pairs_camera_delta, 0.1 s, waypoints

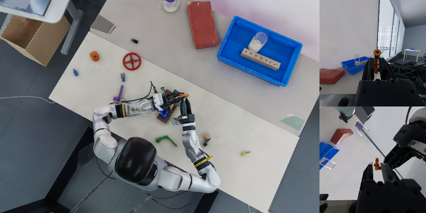R 107 -24 1282, -13 -99 8, -74 4 -68, 17. L 93 -44 1248, 91 -30 -28, 25 95 -19, 9. Camera 1468, 0 -17 -98

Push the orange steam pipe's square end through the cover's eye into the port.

R: position x=+5 y=+13 z=-8 rotation rx=+1.2 ry=+0.2 rz=+0.0 grip=-1 | L: position x=-1 y=-1 z=+1 rotation rx=-0.1 ry=+0.3 rz=-0.1 grip=-9
